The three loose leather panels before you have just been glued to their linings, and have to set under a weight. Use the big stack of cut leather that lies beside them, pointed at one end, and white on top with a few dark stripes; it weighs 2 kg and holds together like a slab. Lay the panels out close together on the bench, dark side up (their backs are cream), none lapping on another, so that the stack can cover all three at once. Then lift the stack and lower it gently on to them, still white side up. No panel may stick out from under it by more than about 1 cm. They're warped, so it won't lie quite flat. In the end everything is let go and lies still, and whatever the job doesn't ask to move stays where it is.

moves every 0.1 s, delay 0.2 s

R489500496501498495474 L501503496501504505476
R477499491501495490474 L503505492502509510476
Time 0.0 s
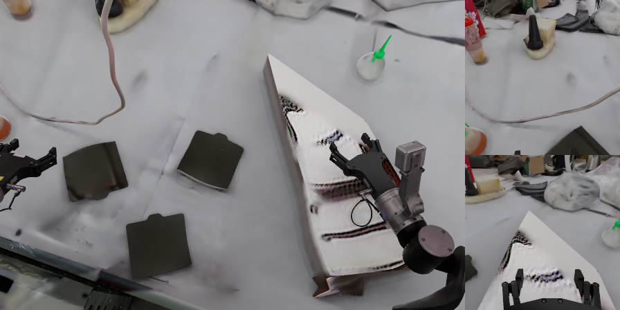C568 R577684332467528590594503533071e575675196 L415685322515559580598502481071e414670195

R461499484501491483463 L506511486502515515462
R453500481502490478476 L507513483503518519475
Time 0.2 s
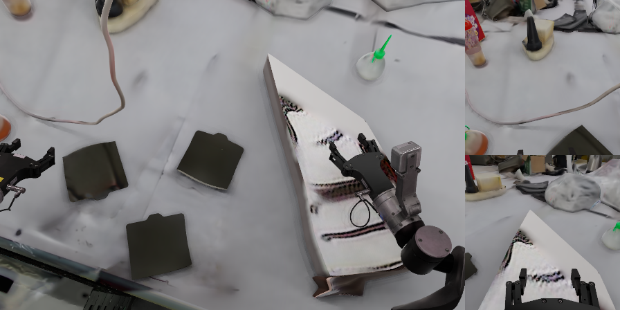C568 R575684331467529590594498535055e575675195 L415685322515558580597507477057e413668193

R444500477503488476486 L507517480503520522485
R440501475502486475500 L508518479503522523500
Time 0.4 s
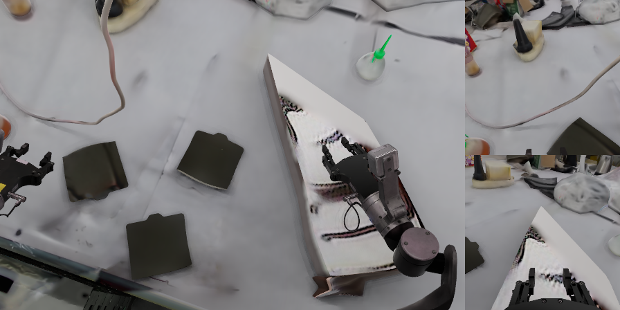C568 R567684328467533588590484540033e577674192 L416686319518557580592519466034e408665189

R439503474502486473500 L508519478503522523500
R440504475503486473500 L508518478503522523500
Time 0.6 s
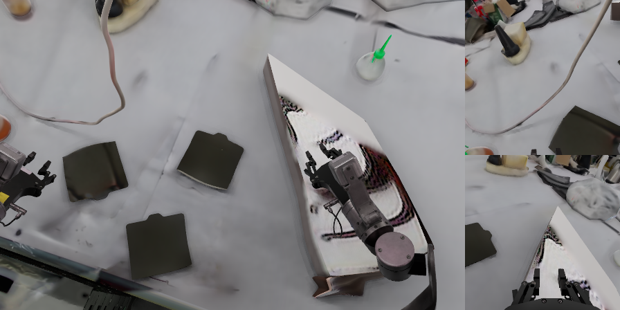C568 R559684325466537587585471545025e578673189 L417688317519557580585531458026e405661185

R442507474503485473500 L508518479503522522500
R445509475503485473500 L508518480504521522500
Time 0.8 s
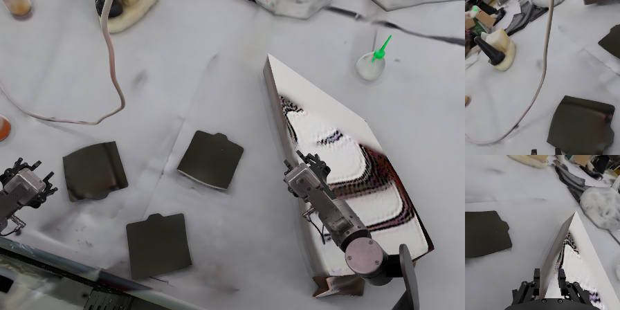C568 R544685320467545583569451554025e584671189 L419692312523557579566550444025e399654180

R453516477502485473500 L507520480504521523500
R459522478503485473500 L508520479503522523500
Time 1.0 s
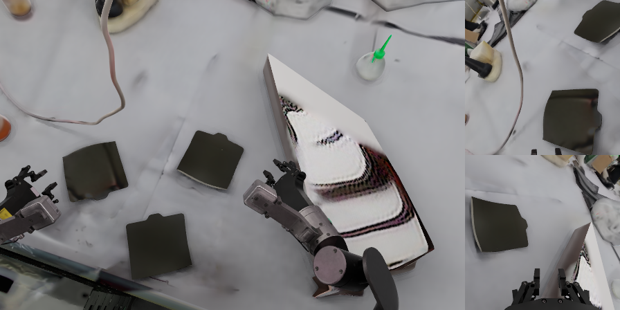C568 R534687315470551580552438559025e588670192 L420695308526558577547562437025e396648178

R469532482503485472500 L508520481503522523500
R475540483502485472500 L507521482504521522500
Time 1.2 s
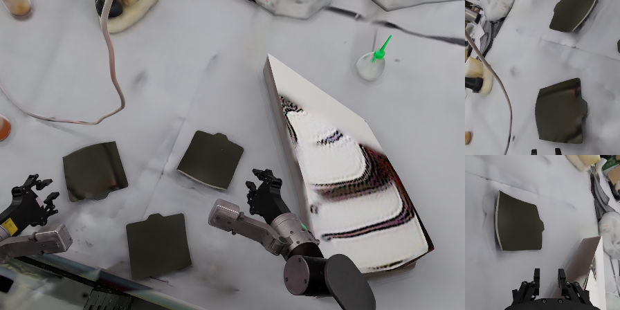C568 R525691311473556578532429563025e592670199 L421698304528559576525571435025e393644177

R484543495502488477500 L507528490503519519500
R488543504502490482500 L507534498502516517500
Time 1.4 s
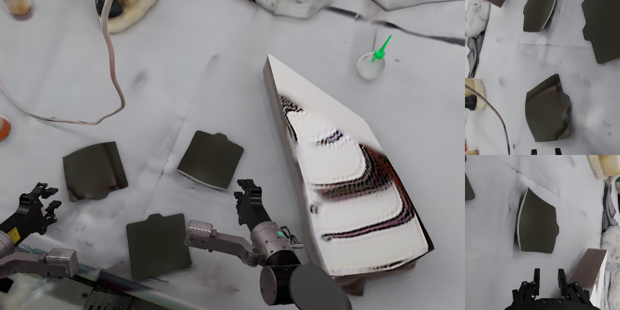C568 R520696308475560576516425564025e594670204 L422701302529561574508575435025e391640177

R493533510501495489500 L506528506502509510500
R495523510500498495500 L506521510501504503500
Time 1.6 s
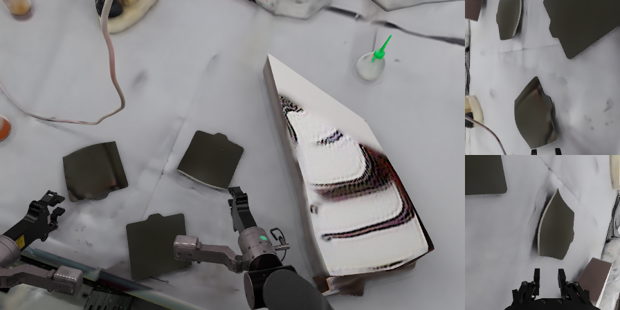C568 R516707307480563575493423563025e594671211 L424708299530563571483577439025e388638179

R497509508 L503511507
R498503502 L500502503
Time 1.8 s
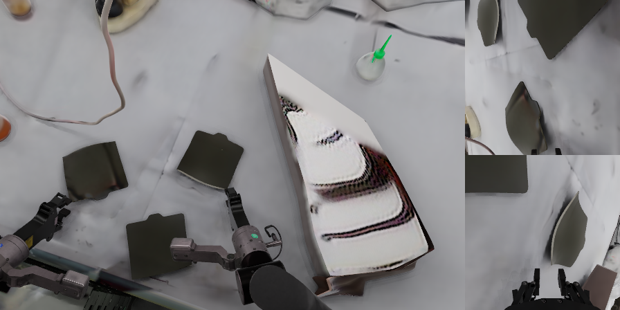C568 R515714309482565574486424563025e592671214 L425714300531564570475577441025e388639183

L500501500
hold
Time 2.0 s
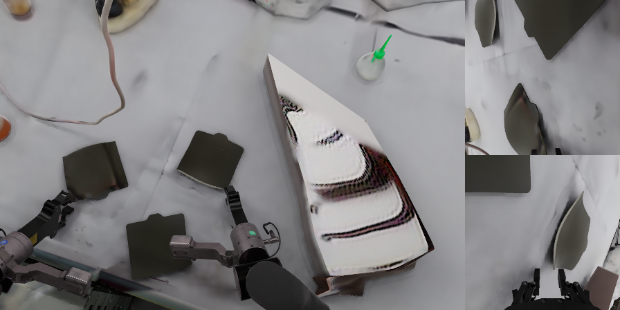C568 R515715310483565574485424563025e591672214 L426715302531564571475577442025e388641184

hold
hold
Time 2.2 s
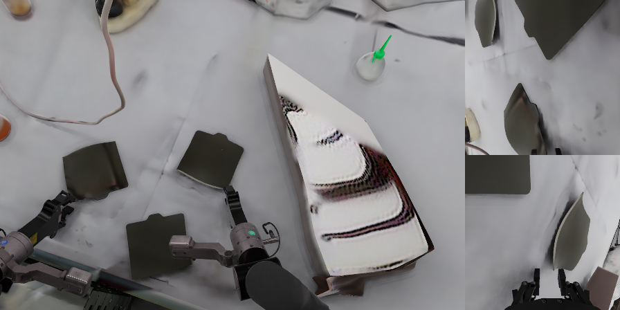C568 R515715310483565574485424563025e591672214 L426715302531564571475577442025e388641184

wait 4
L501504505
L503506511
L504506512
L505507510
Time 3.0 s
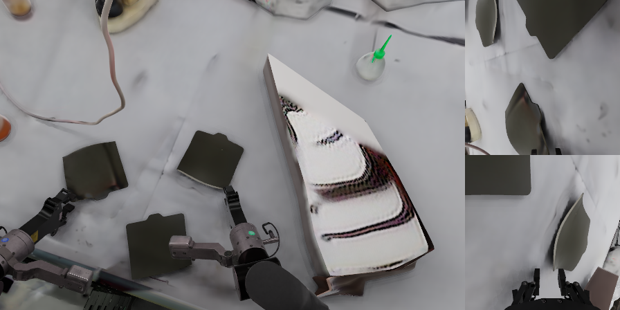C568 R515715310483565574485424563025e591672214 L426715304531563571475578442025e388642185

L500500500500500500500
L500500500
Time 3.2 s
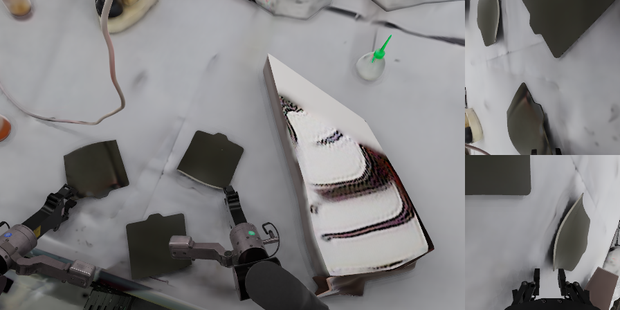C568 R515715310483565574485424563025e591672214 L427714306531563571475578443025e389643186

L501498502
L501498501
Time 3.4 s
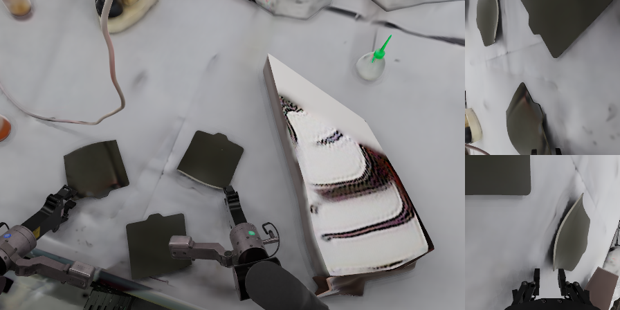C568 R515715310483565574485424563025e591672214 L427715305531563571475578442025e389643186

L501498501
L502499504
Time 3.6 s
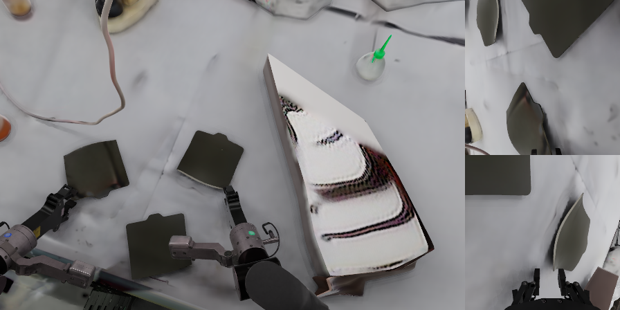C568 R515715310483565574485424563025e591672214 L427715305531563571475578442025e389643187

L503500506499500500500
L503500507
L503500508
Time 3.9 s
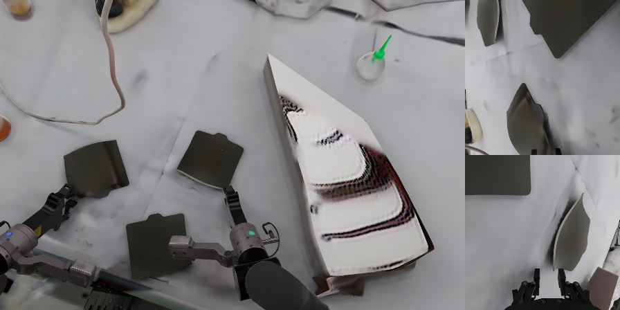C568 R515715310483565574485424563025e591672214 L427715306531563571474577442025e389644187

L502499506500500500485
L501499504500500500485
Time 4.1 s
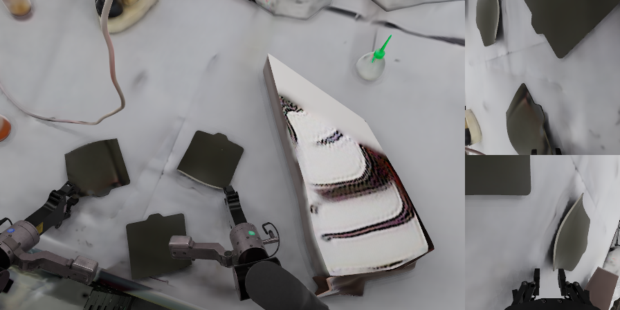C568 R515715310483565574485424563025e591672214 L428715307531564570474577442025e389645188

L501499503500500500480
L501499502500500500488
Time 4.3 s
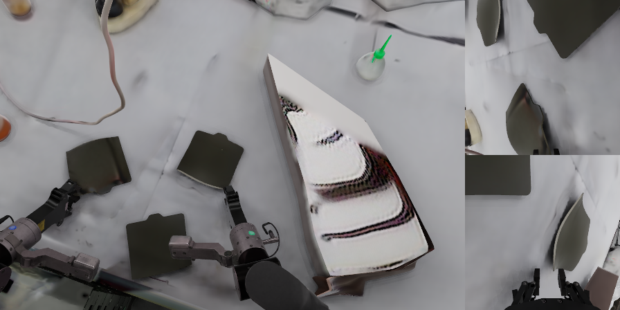C568 R515715310483565574485424563025e591672214 L428715308531564570474577441020e389646189

L500496501504500499500
L500494501507500497500
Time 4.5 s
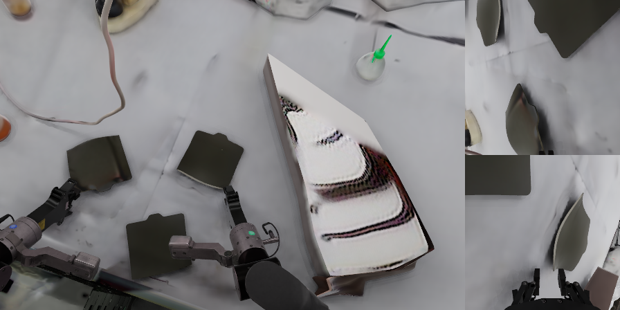C568 R515715310483565574485424563025e591672214 L428715309531564570474577441005e389646189

L499490500511500495500
L499487501514500494497
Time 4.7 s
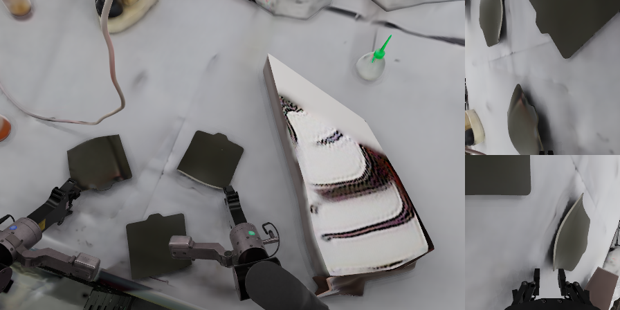C568 R515715310483565574485424563025e591672214 L429714309532562571475578443004e390646189

L502485498517500493497
L506483497519501492497
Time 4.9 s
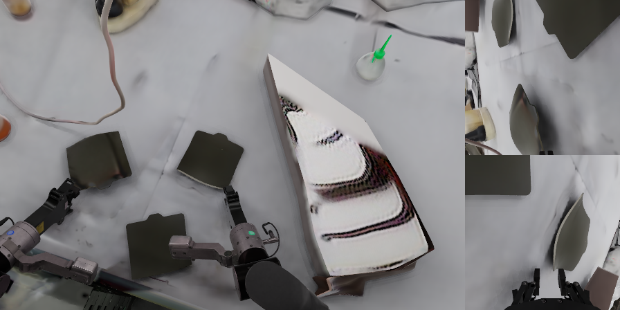C568 R515715310483565574485424563025e591672214 L429712309535553577478585452004e391646186

L518484490517504492497
L529484485514507493497
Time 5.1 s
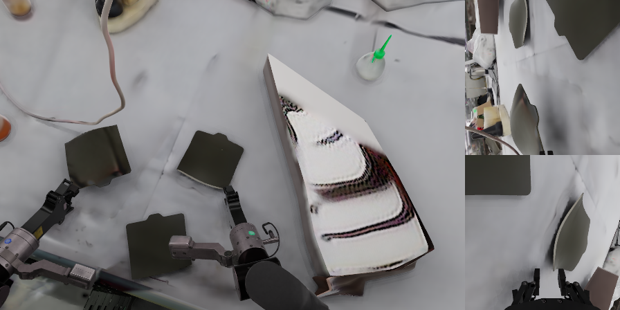C568 R515715310483565574485424563025e591672214 L429709309537544582482590460004e392646184

L535492482507508496497
L534500483502508499497
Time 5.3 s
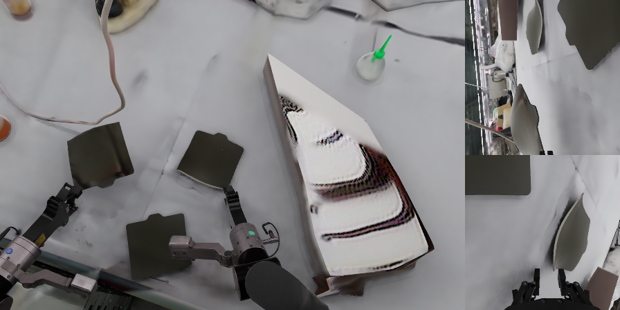C568 R515715310483565574485424563025e591672214 L434705306543528586487596475004e394648181

L528501487501506499497
L521500491500504499497
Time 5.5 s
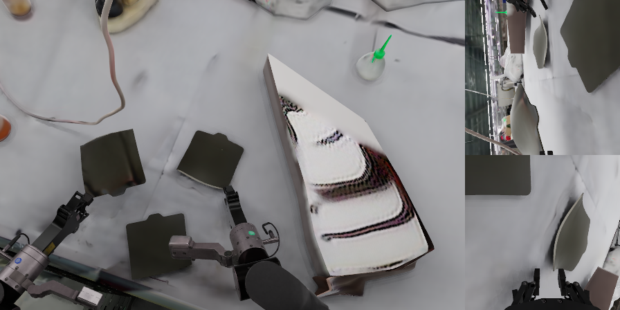C568 R515715310483565574485424563025e591672214 L441704302549524584488597479004e395648180

L511499496
L504497499
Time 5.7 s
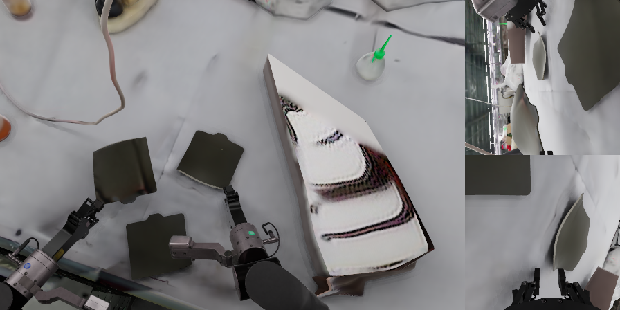C568 R515715310483565574485424563025e591672214 L445705300552524582487597480004e395648180

L501497501
L500497501
